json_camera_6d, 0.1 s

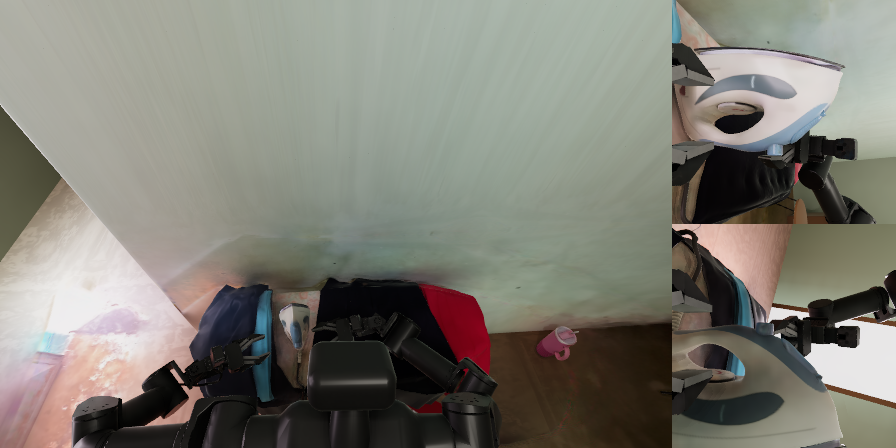R -64 388 1071, -97 25 2, -21 -87 45, 51. L -238 403 1047, 87 -21 44, 41 80 -43, 50. Camera 1183, 1 -64 -77
{"right": {"position": [-0.064, 0.388, 1.071], "rotation": [-0.125, -0.434, -0.892, -0.213, -0.867, 0.451], "gripper": 0.051}, "left": {"position": [-0.238, 0.403, 1.047], "rotation": [0.261, -0.558, -0.788, 0.411, 0.803, -0.432], "gripper": 0.050}}

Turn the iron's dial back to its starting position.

{"right": {"position": [-0.056, 0.387, 1.071], "rotation": [-0.123, -0.435, -0.892, -0.212, -0.867, 0.452], "gripper": 0.052}, "left": {"position": [-0.238, 0.403, 1.047], "rotation": [0.261, -0.558, -0.788, 0.411, 0.803, -0.432], "gripper": 0.053}}
